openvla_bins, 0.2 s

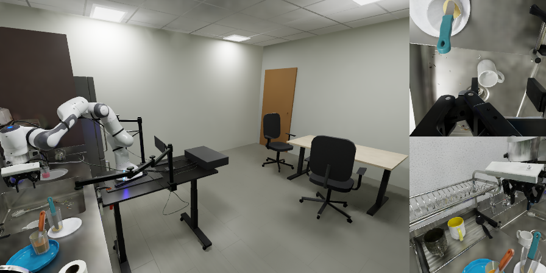R -954 277 1015, -13 92 36, -76 14 -63, 61. Camera 984, 0 -97 -26

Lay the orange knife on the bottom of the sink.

165 140 103 135 160 138 174
